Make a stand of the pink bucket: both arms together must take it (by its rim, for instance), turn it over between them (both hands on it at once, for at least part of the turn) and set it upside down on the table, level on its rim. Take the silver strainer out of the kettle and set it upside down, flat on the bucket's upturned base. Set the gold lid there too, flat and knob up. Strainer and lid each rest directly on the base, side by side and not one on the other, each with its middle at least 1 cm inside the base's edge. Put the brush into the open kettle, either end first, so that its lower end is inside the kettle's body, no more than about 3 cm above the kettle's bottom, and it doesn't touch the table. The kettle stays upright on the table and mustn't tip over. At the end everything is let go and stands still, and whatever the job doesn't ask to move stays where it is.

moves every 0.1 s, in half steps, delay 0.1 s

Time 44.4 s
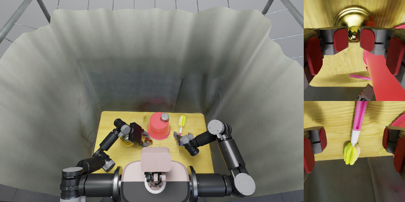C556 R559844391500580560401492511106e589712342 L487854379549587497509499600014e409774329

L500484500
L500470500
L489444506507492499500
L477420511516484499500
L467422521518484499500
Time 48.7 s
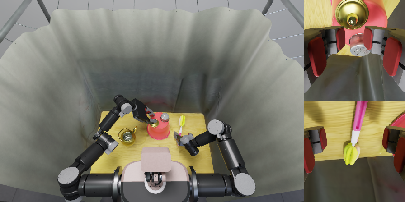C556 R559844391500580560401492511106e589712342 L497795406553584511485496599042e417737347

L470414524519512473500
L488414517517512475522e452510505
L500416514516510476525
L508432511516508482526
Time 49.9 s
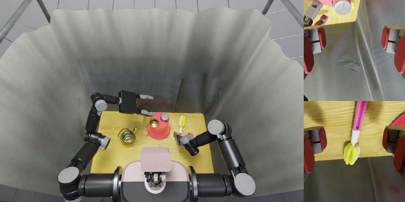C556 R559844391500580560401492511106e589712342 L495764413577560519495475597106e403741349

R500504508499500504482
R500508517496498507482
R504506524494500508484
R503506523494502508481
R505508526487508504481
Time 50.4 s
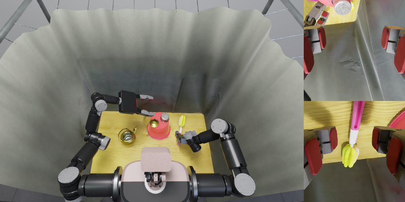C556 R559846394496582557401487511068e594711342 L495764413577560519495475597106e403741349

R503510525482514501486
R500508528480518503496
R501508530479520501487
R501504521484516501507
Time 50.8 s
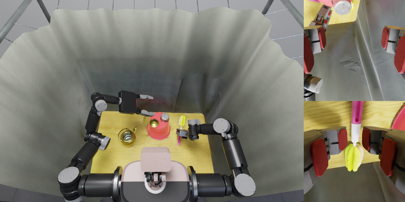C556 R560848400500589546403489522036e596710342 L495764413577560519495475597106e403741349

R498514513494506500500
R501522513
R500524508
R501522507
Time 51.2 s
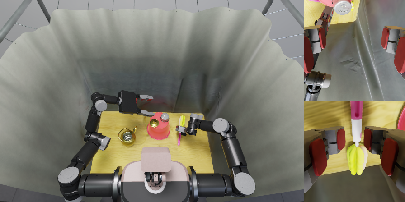C556 R561851403503591542405490528040e597715343 L495764413577560519495475597106e403741349

R501520507
R500514506
R500510503
R500508503500500500486
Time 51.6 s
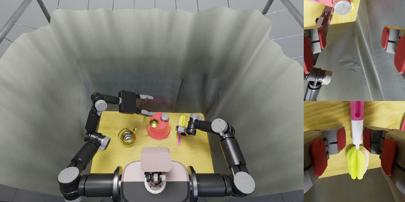C556 R561854405503591542405490528039e596718343 L495764413577560519495475597106e403741349

R499508501500500500484
R499504499500500500489
R499502499500498500492
hold
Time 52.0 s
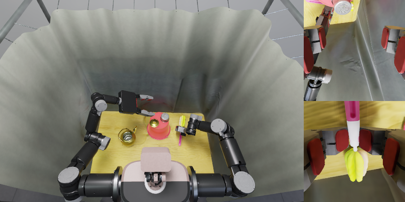C556 R560856405503591542405490528013e596720343 L495764413577560519495475597106e403741349

hold
hold
R500488500
R500476500
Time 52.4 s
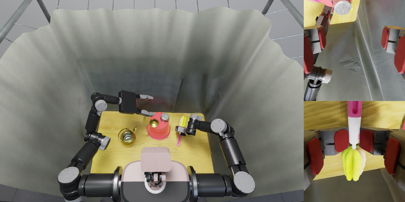C556 R560856405502591542404490527012e596718343 L495764413577560519495475597106e403741349

R485446481508504509500
R469424460515508516500
R461424449520506517500
R473454473514504511500
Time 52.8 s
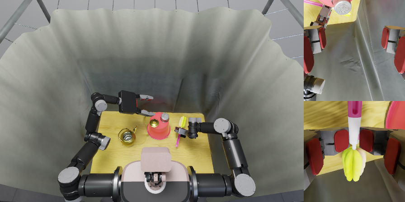C556 R557846400498589546406482530012e596709342 L495764413577560519495475597106e403741349

R468458461515502513500
R457440444522508520500
R441432431525504520500
R464460460515502513500
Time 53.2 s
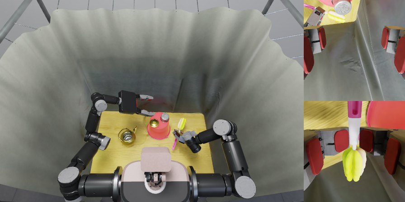C556 R550835390491580559412467533012e591701340 L495764413577560519495475597106e403741349

R486494486
R500502500
hold
hold
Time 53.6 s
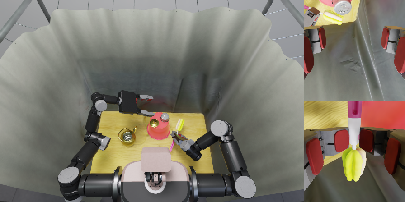C556 R544829385487576564414459530012e586702340 L495764413577560519495475597106e403741349

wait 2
R496498496497504503500e501496499
R483496488493516515500e506492497
R463492480485528531500e513488496
R445486472480538542500e520480495
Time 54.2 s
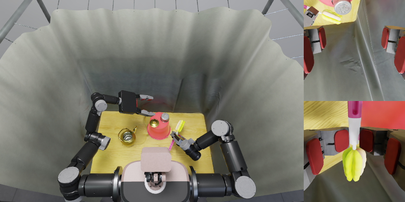C556 R542829383486577562420454539012e587701339 L495764413577560519495475597106e403741349

R427474468475546552500e523478492
R411460464470550558500e526474489
R401446465468550559500e526472489
R393432468468550559500e524474488
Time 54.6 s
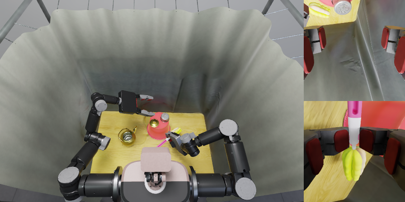C556 R525823375474582552463442572012e592697338 L495764413577560519495475597106e403741349

R399428470470544555500e521478488
R410428476474536548500e520480489
R428436481478526535500e516484490
R458460491487514521500e511490494
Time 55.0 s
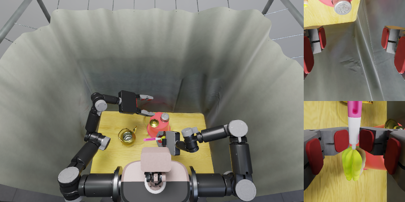C556 R504808368458579544509455589012e596693335 L495764413577560519495475597106e403741349

R484484498496506510500e506496497
hold
hold
hold
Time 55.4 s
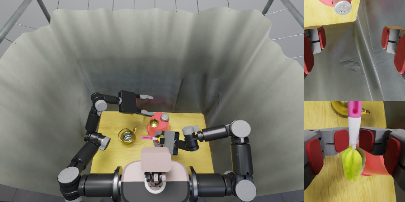C556 R500804367454577543516460590012e597692335 L495764413577560519495475597106e403741349

hold
R489498503500500503500e497506503
R456494509500500511500e493520510
R418488519497502523500e486540520
R388482526494506531500e480560525
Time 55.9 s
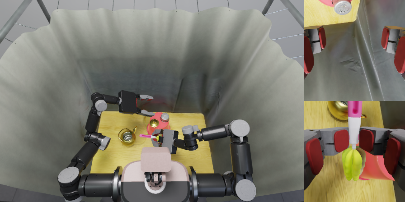C556 R494803370449574544520460590012e596695336 L495764413577560519495475597106e403741349

R374480528492508538500e473574527
R370478530491510542500e471586525
R374478534488512542500e469594519
R388482537488512539500e469594511
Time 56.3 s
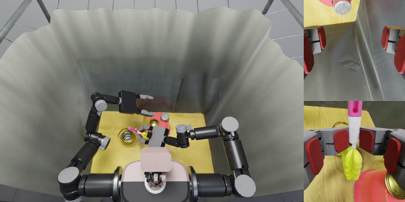C556 R467797378433559544536473590012e591711341 L495764413577560519495475597106e403741349

R406492533487514538500e469592502
R426502527487514532500e472584497
R447504526490510524500e476568493
R464508518488508517500e483550491
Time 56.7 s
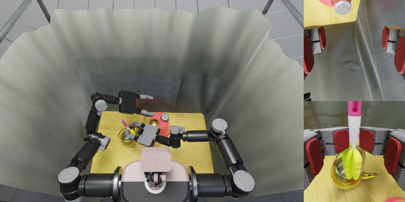C556 R448796385423544547549492587012e584729342 L495764413577560519495475597106e403741349

R481508510493506510500e489530494
R492504500e494512497
hold
hold
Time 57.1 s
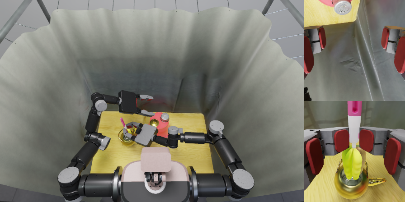C556 R444797387422541547552499586012e582735341 L495764413577560519495475597106e403741349

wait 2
R494510500
R490522501
R492520500
R496520499
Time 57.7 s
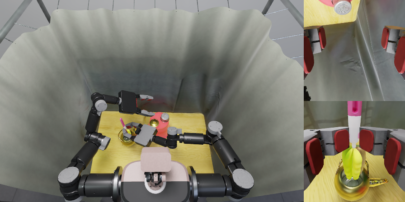C556 R443799387422540548552500585012e581737340 L495764413577560519495475597106e403741349

R499524499
R500528500
R500530500
R501520499
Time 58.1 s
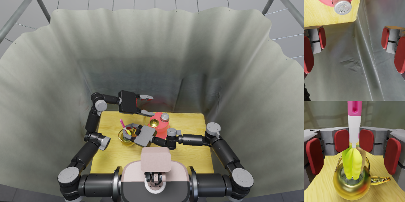C556 R443804387422540548552499586012e580741339 L495764413577560519495475597106e403741349

R501520499
R500526500
R499528499
R499530499
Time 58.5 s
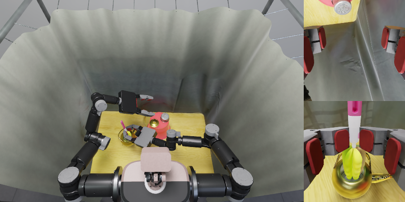C556 R443809387422540548552499586012e580745338 L495764413577560519495475597106e403741349

R500528500
R501528499
R501528499
R500530500
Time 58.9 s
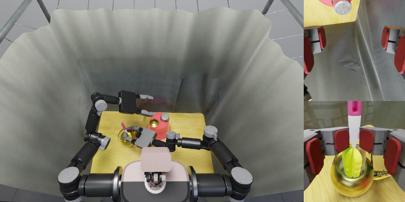C556 R443815387422541548552499586012e579748337 L495764413577560519495475597106e403741349

R500528500
R499520499
R499520499
R500526500
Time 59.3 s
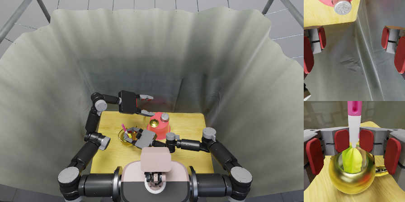C556 R443821387422541547552499586012e578752334 L495764413577560519495475597106e403741349

R501520499
R501510499500500500538
R500506500500500500538
R510492493500500500538
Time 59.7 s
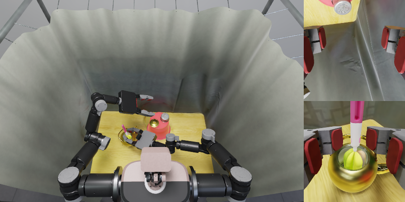C556 R443824387422541547552499586044e578754333 L495764413577560519495475597106e403741349

R521476488500500500526
R534456478500500500530
R546444472500500500521
R541446471501498501512
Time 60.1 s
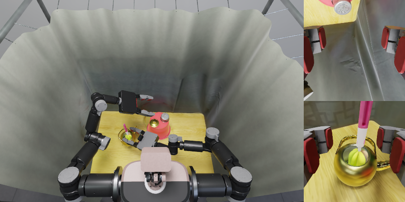C556 R448818382422541547551500586092e585753335 L495764413577560519495475597106e403741349

R541454479500500500505
R537456478500500500507
R537454481501500501506e542486506
R521474488
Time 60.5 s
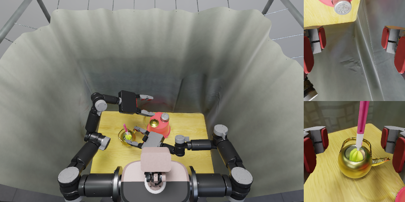C556 R456808377421540547551500586104e594749338 L495764413577560519495475597106e403741349

R506496500
hold
hold
hold
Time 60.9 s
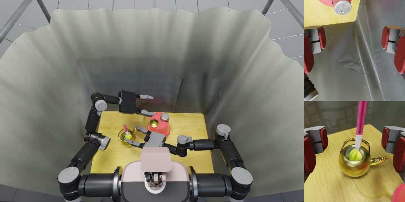C556 R458806376421540547551500586105e597748338 L495764413577560519495475597106e403741349

hold
hold
hold
hold
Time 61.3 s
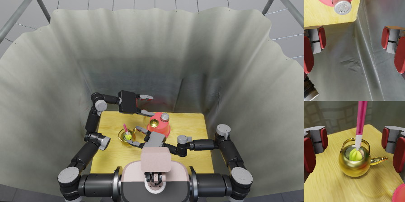C556 R458806376421540547551500586105e597748338 L495764413577560519495475597106e403741349

hold
hold
hold
hold
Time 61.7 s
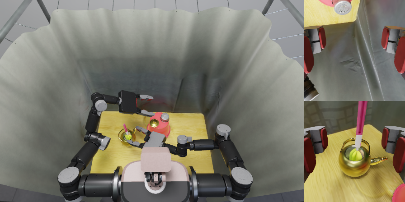C556 R458806376421540547551500586105e597748338 L495764413577560519495475597106e403741349

hold
hold
hold
hold
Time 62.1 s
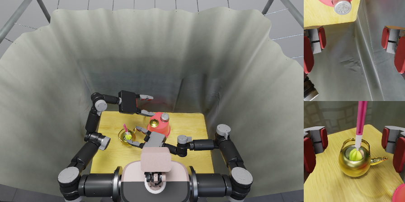C556 R458806376421540547551500586105e597748338 L495764413577560519495475597106e403741349

done
